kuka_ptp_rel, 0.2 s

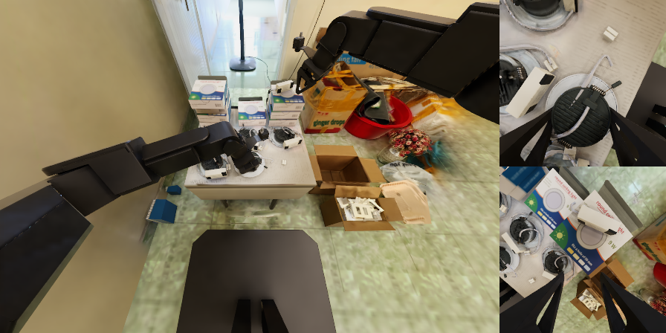R joints -84 30 87 -61 -84 16 69, 720 -163 174, 21 22 -95, 73 -68 0, 55. L joints 47 -30 -72 102 54 0 -69, 499 29 28, 15 -36 -92, -91 -41 1, 77. Torso joints 200. Base. Camera 221 27 463, 51 0 -86, 0 -100 0

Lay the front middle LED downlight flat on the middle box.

R: PTP_REL {A1 -0.01, A2 0.00, A3 0.00, A4 0.00, A5 -0.02, A6 -0.46, A7 0.00}
R: GRIP(33.3)
L: PTP_REL {A1 2.54, A2 -0.04, A3 1.51, A4 1.56, A5 2.78, A6 0.99, A7 -3.27}
L: GRIP(71.1)
